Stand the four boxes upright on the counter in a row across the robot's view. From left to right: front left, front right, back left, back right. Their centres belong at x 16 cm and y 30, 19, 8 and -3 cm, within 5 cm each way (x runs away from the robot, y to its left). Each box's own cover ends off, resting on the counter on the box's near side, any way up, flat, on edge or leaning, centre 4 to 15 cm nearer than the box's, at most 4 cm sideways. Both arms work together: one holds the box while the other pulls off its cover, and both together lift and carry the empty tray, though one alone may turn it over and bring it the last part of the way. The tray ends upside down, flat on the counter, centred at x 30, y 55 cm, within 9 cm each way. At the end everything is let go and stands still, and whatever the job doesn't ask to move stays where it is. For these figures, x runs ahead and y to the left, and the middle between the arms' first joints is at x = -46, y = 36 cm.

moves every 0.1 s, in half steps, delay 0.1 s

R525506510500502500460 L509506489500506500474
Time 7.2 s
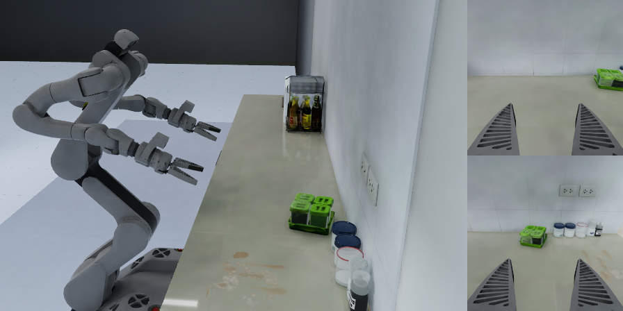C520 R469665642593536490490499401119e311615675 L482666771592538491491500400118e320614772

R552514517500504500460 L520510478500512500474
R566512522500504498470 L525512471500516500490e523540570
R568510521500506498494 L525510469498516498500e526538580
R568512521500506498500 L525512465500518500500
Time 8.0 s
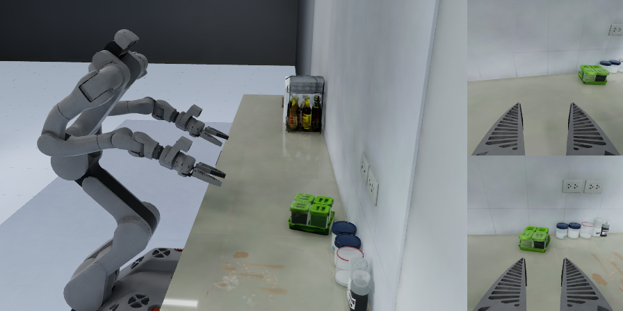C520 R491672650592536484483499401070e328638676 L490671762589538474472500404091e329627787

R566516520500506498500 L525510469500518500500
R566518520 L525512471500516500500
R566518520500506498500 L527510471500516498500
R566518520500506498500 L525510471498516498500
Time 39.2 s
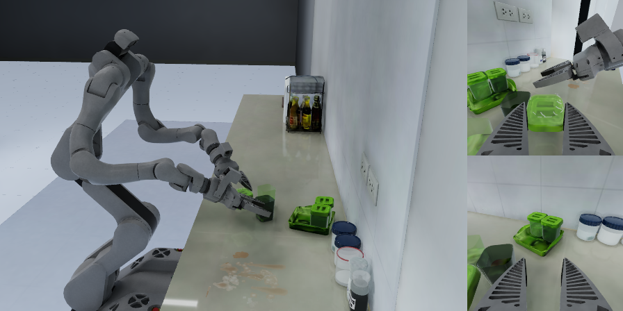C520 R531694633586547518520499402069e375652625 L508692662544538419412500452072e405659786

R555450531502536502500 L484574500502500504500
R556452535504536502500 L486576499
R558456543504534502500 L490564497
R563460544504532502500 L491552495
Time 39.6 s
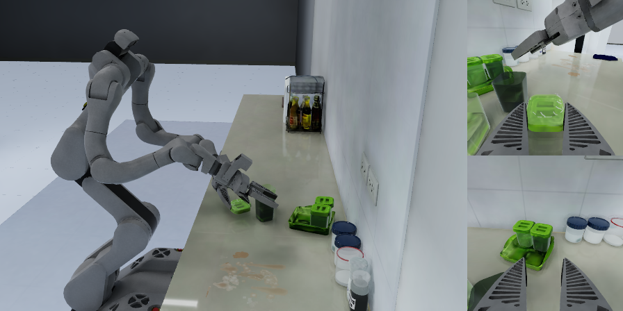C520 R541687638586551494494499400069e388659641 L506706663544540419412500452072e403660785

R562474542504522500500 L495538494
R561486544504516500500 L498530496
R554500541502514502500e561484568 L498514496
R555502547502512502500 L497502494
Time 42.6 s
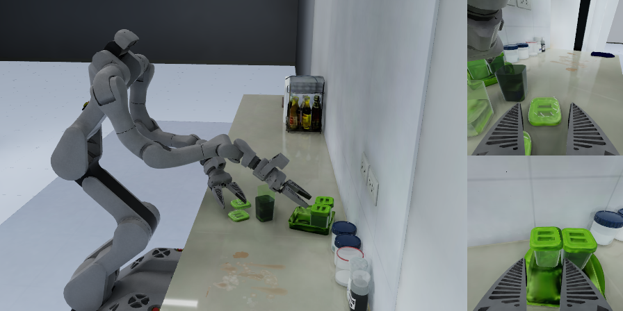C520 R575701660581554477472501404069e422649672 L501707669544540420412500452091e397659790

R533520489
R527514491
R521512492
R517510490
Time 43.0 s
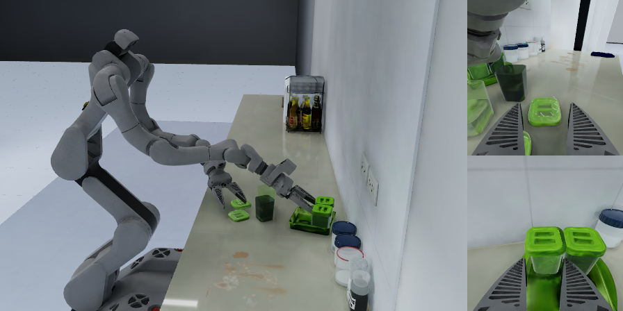C520 R581705658581554476471501404069e429646672 L501707669544540420412500452091e397659790

R515510487
R509506491
R503502494
R500502496498498502460
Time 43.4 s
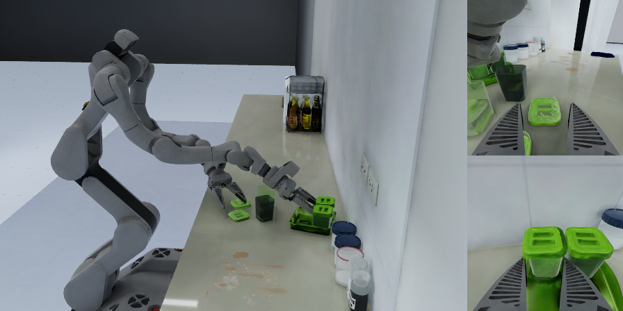C520 R583706657581554476472501404069e431644672 L501707669544540420412500452091e397659790

R500502496498498502460
R498502496500500500460
R498504500500500500460
R498504500500500500460
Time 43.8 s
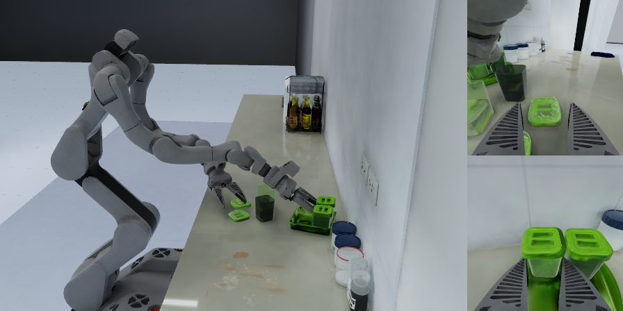C520 R584706656581554477472500404064e432644671 L501707669544540420412500452091e397659790

R496488502
R494472505
R491456507
R487446507
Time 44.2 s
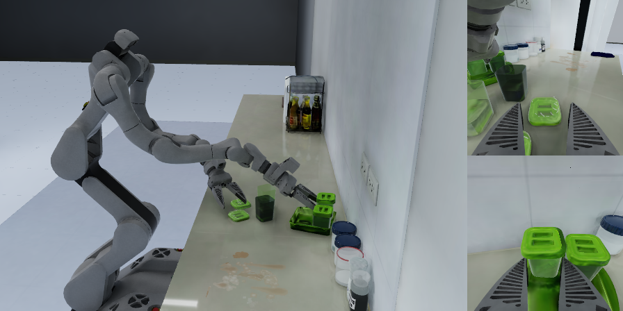C520 R584701657581553477472500404064e431644671 L501707669544540420412500452091e397659790

R490466503
R494494501
R496508498
R498506498
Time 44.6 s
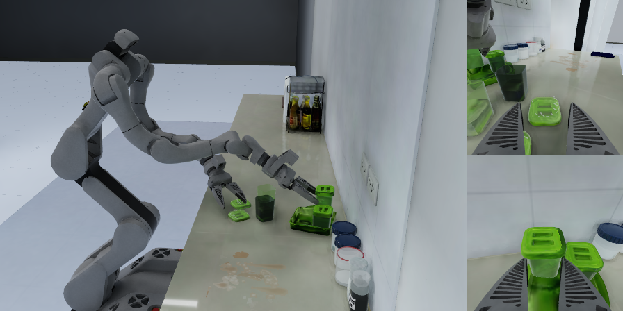C520 R583695658581553477473500404064e430645671 L501707669544540420412500452091e397659790

R498504498
hold
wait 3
R477492510500484500490 L500486500
R454484523500468500490 L502470500498502500500
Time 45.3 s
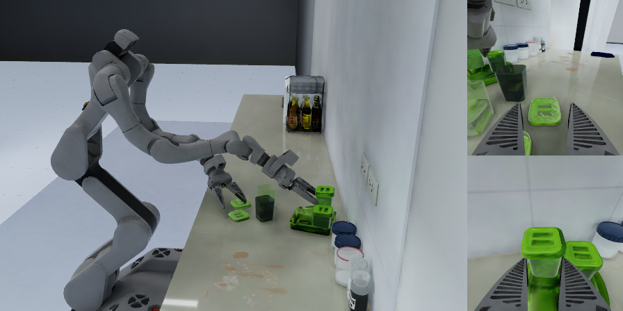C520 R582694659582554479474501403064e429646670 L501707669544540420412500452091e397659790

R439488514498466500490 L504462498
R437492512496466502490 L506460495498504498500
R438498504496474502490 L507456493
R441504494496482500490 L509458493500504498500
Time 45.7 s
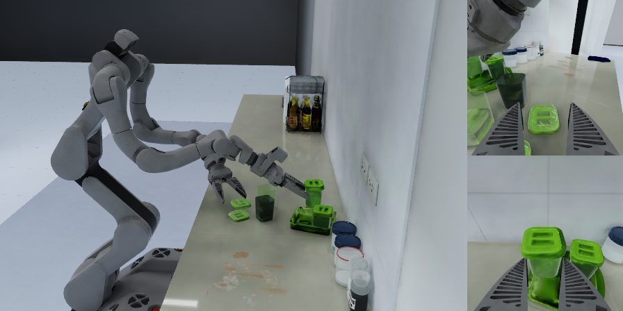C520 R571691663584554498497501400064e418653657 L501700668542539418411499454091e398659790

R442508480498486500490 L509462491
R442510465498488500490 L513464489
R445510455498492502490 L513470487498502498500
R449510453498494502490 L511474487
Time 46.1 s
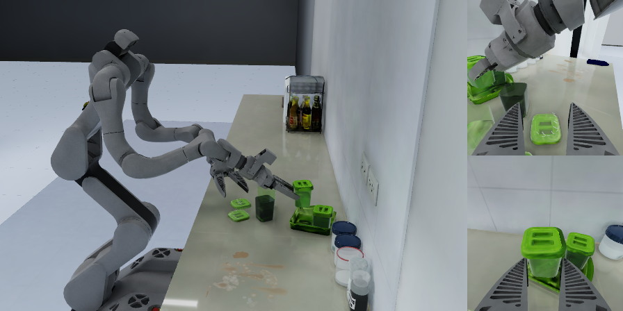C520 R560691658584553506507500400064e408656647 L503693667541539417411500455091e401659790

R453510450498494500490 L511482487
R453512450500492500490 L511484485
R455508450500494500490 L511488485
R455508448498494500490 L513492485
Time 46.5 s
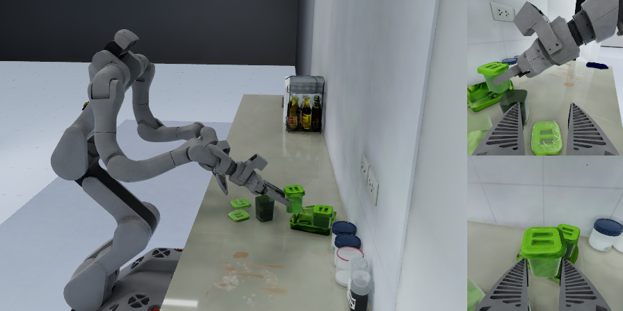C520 R551692648584554510511501401064e399656637 L505689664541538417410500456091e404659788

R453510454498492500490 L516496482
R451512454498490500490 L520498480
R448514461500486500490 L526498475
R444516463500484500490 L528496473
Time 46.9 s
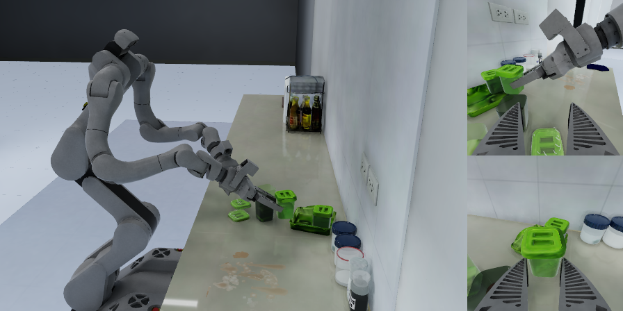C520 R541693639583554515518500402064e389654628 L508689660540537416410499456091e408659785

R441524468498480502490 L530496473
R439530472498474502490 L532496473
R445534473498474500490 L535496468
R453536474496478500490e474482476 L535496468
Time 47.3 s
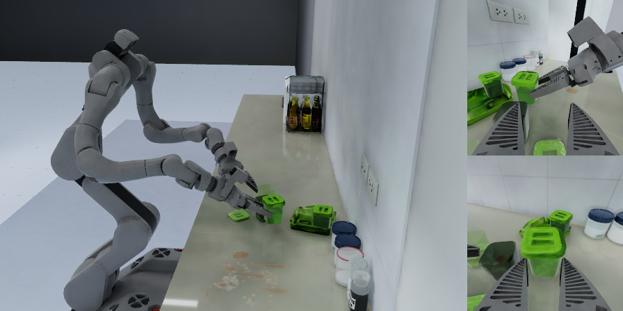C520 R530697634579553529533501406063e380649618 L513688655540537416410499456091e413658781

R468524483498486500490 L526496477
R483518492 L524496480
R490516497 L524498478
R492516499 L522496478
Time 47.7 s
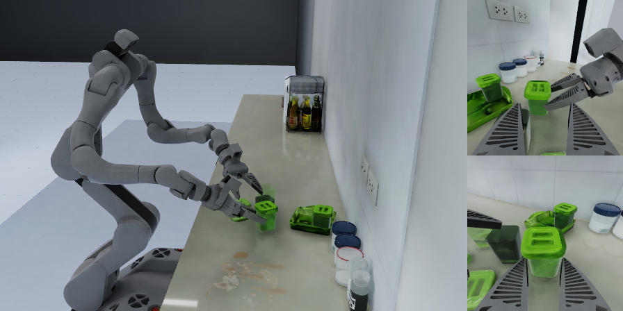C520 R524702631577554535541501409063e377647616 L517688650540538417410498456091e418657777

R492514503 L518496482
R494512503 L515496487
R494512505 L513496489
R495514507 L511498491
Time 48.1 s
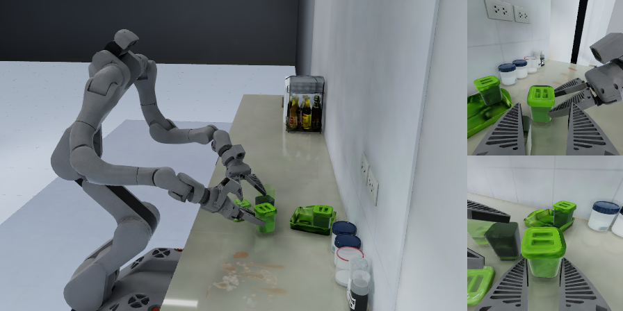C520 R524704630577553534540500409063e376647616 L520688647540538417410499456091e422656774

R495516507 L511498493
R495516507 L511498491
R495516507 L511498491
R497514506 L509498493
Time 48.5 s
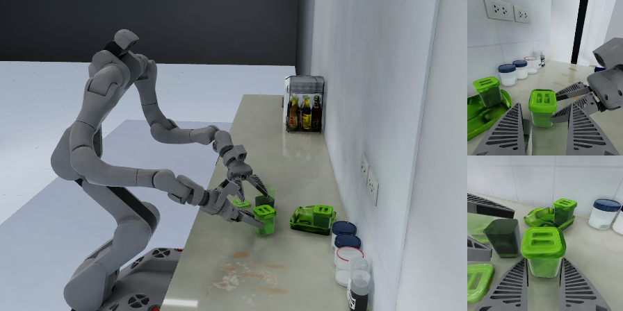C520 R523706630577554534540500409063e375647617 L521688645540538417410499456091e423656773

R496510504 L508498495
R499504506 L506498497
R499504506 L504498498
R498504504
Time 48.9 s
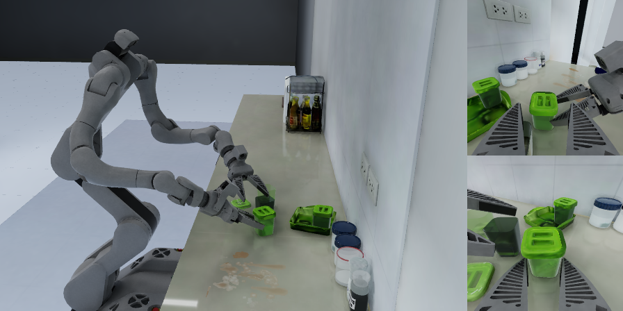C520 R523707630577553534540500409063e375647617 L522688645540538416410499456091e424655772

R498504504
R496504504
R496504502
R498504502
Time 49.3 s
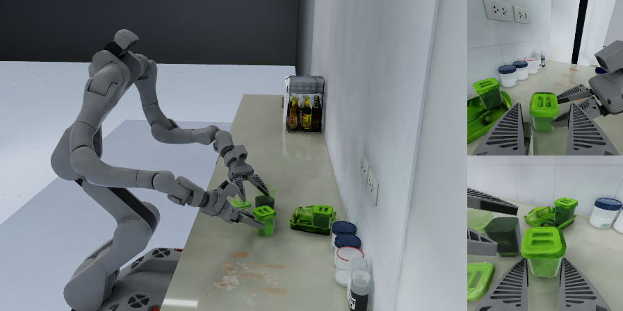C520 R523707630577553535541500409063e375647617 L522688644541538417410500456091e424655772

R498504502
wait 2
L511512485
L519524468
L522526460
L522522460
L519514466
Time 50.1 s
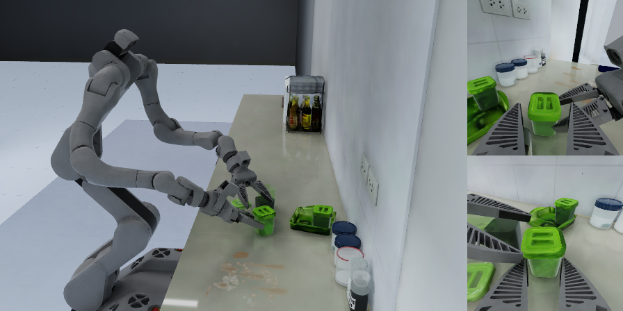C520 R523707631577553535541500409063e375647617 L526693639541538417410500456091e428653768

L515510472
L510506479
L506502483
L503498492
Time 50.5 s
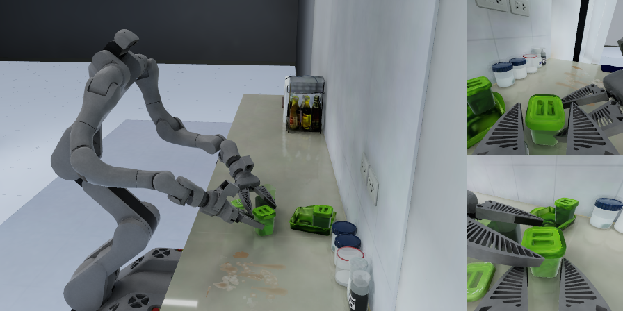C520 R523707631577553535541500409063e375647617 L528696634541538417410500456091e432651764

L502498496e510494503
L500500498500502500495e509496505
L502500504500502500495
L502498502498500500493
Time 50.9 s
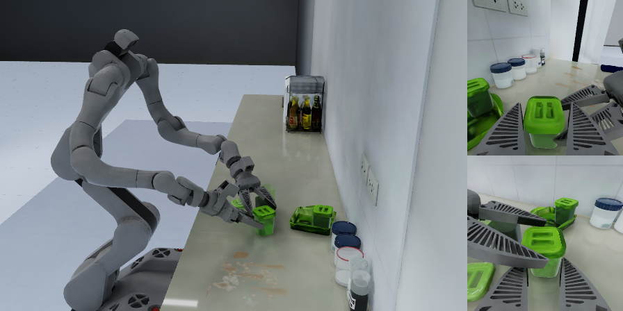C520 R523707631577553535541500409063e375647617 L528695632540538417410501457089e434650763

L502500502498500502493
L498502500500500502493
L498500500500500500493
L498498500500500500493
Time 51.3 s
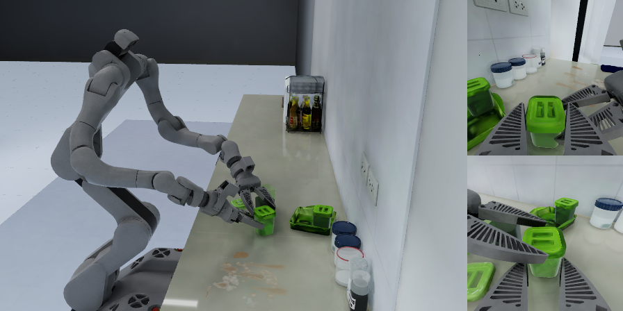C520 R523707631577553535541500409063e375647617 L529695633540538417410500457077e434650763

L500500500500500500493
L500500500500500500493
L500500500500500500493
L500500500500500500495
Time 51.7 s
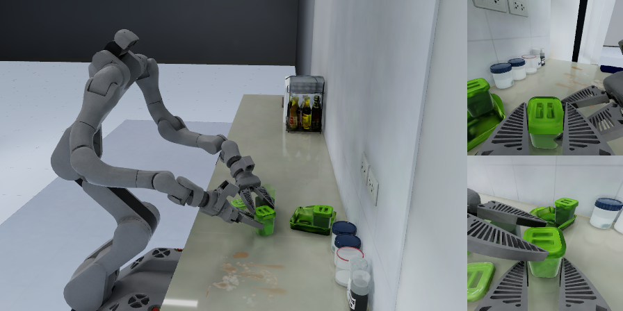C520 R523707631577553535541500409063e375647617 L529695633540538416410500457071e434650763

L502500500500500500495
L502492500500500500507
L500482500
L500458500
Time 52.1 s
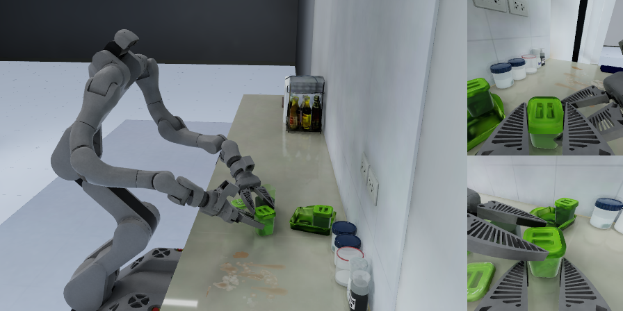C520 R523707631577553535541500409063e375647617 L529695633540538417410500457070e434650764

L500436500
L500462500
L500490502
hold
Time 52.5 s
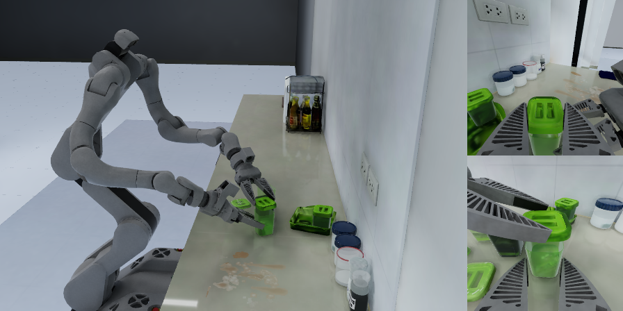C520 R523707631577553535541500409063e375647617 L529686632540537416410500457070e434650764

hold
hold
hold
R498502500500500502524
R498502500500500502524
